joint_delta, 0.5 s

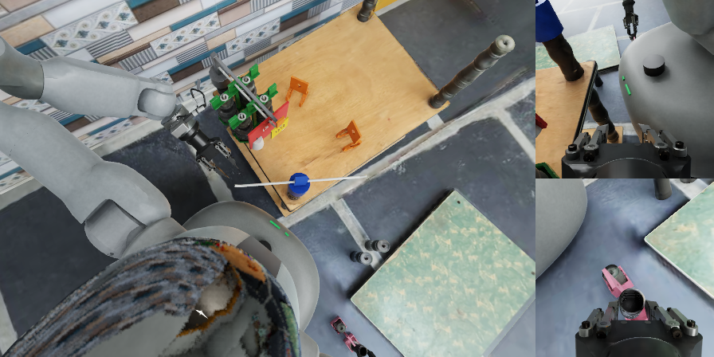R joints -75 14 -32 58 58 35 -46, 69 -495 93, 17 61 -78, 72 -61 -32, 34. L joints 55 20 23 -120 -25 -34 29, 213 231 385, 3 -75 -66, -95 17 -24, 39. Camera 128 8 1257, 16 14 -98, 67 -75 0

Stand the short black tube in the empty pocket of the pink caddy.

R514531504461492498478466 L500500500500500500500501
